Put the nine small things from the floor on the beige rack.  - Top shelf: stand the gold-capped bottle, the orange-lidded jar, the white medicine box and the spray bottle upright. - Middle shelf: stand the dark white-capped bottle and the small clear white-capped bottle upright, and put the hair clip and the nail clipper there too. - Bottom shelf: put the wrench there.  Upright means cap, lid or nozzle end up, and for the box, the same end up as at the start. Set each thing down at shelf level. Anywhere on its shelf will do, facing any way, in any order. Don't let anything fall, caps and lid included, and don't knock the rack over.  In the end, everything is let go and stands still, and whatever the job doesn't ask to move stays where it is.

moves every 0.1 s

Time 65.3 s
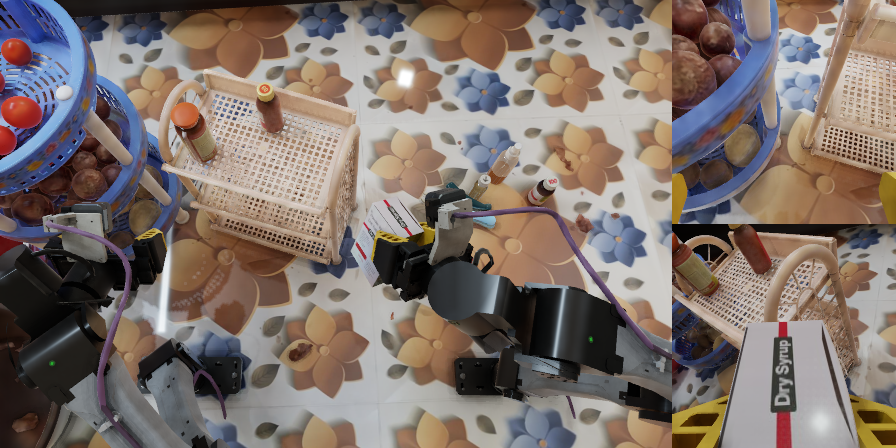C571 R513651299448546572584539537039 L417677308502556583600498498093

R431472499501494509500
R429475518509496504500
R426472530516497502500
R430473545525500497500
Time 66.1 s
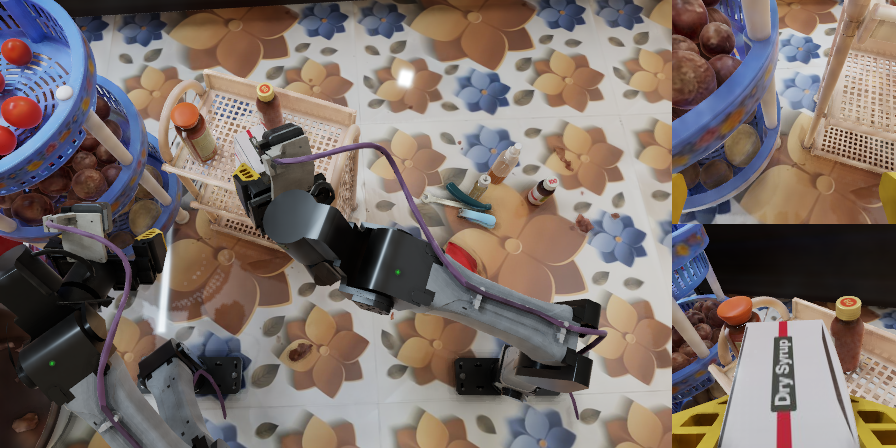C571 R470645324450526582586513549039 L417677308502556583600498498093

R465500557524510492500
R476504545518508495500
R483504536513507499500
R491501524509505502500
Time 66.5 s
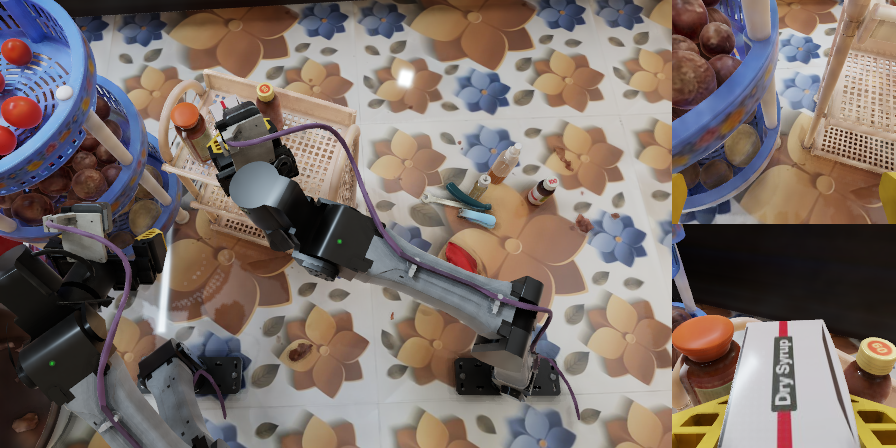C571 R462651337455518588589498546039 L417677308502556583600498498093

R494499517507504503500
R497497510505504504500
R497501507503503502500
R497506505502503501500
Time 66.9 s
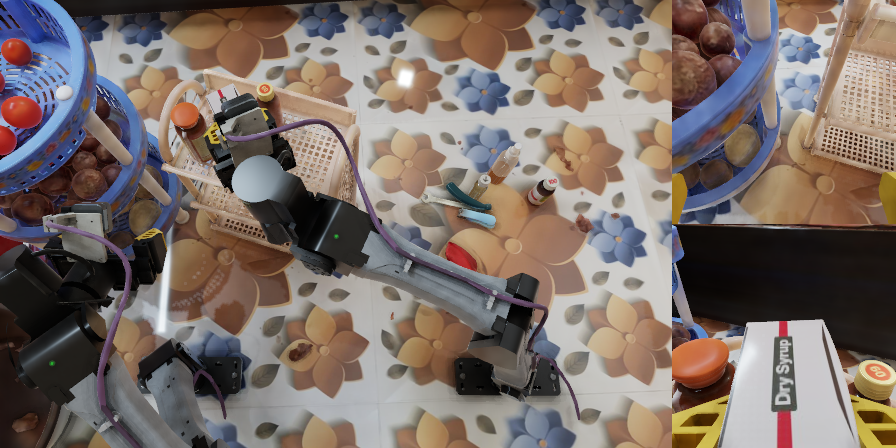C571 R461649339455513589589498545039 L417677308502556583600498498093

R498508505501503500500
R498509505501503500500
R498510505500503500500
R498510505500503500500
R498510505500503500500
R498510505500503500500
R498510505500503500500
R498510505500503500500
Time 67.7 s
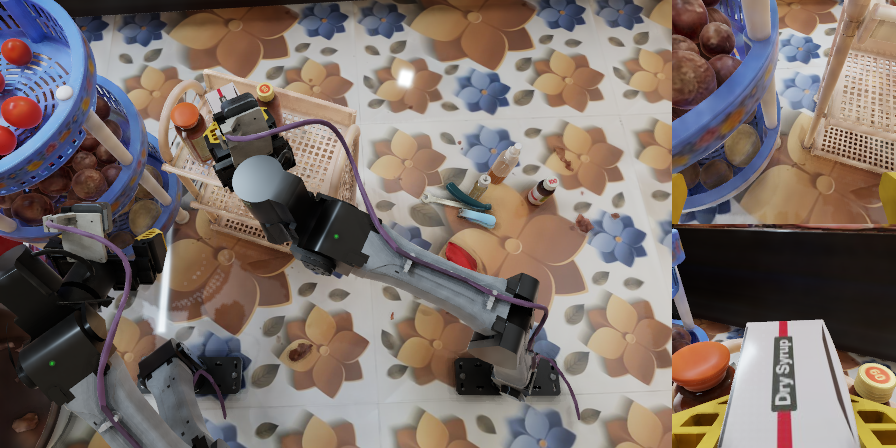C571 R461648340455512589589499545039 L417677308502556583600498498093

R498510505500503500500
R498510505500503499500
R498510504
R499508503
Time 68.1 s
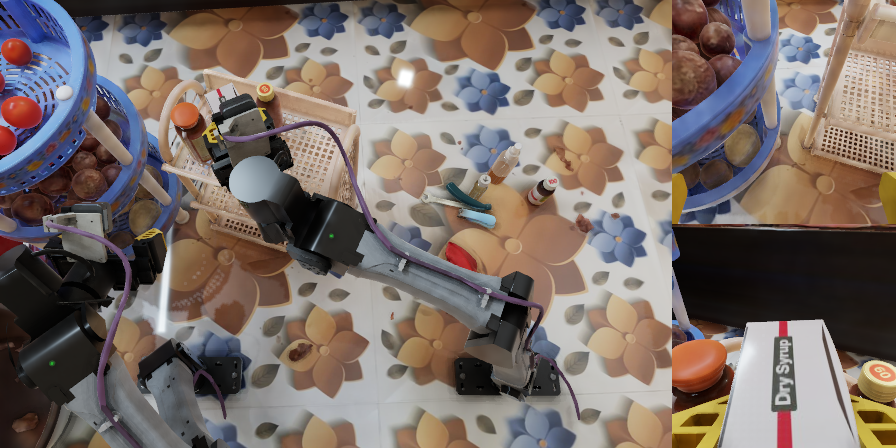C571 R460650340457512589590498544039 L417677308502556583600498498093

R500504502
R501503501
R501502501
R501503501
R501503501
R501503501
R501503501
R501503501
R501503501
R501502501
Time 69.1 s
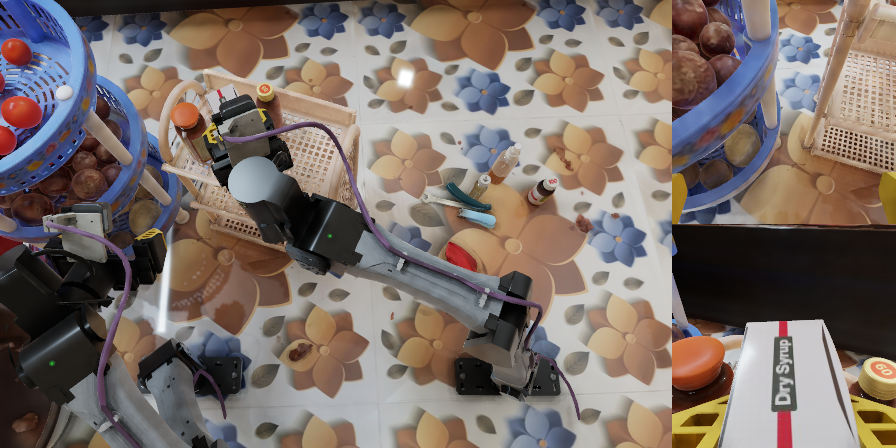C571 R460650341457512590590498543039 L417677308502556583600498498093

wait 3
R502498499500500501500
R504496498501500502500
R505494498
R506494497
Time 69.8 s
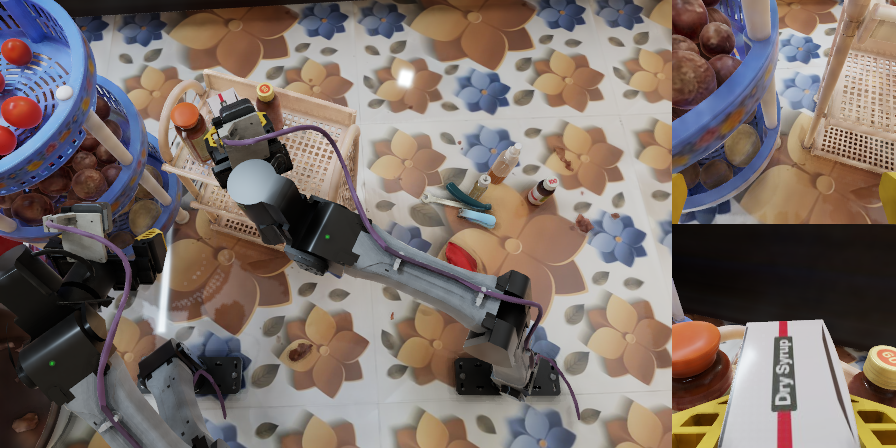C571 R460653341458513590590497543039 L417677308502556583600498498093

R507490497501500504500
R507490497502500504500
R507488496502500504500
R508490496501500503500
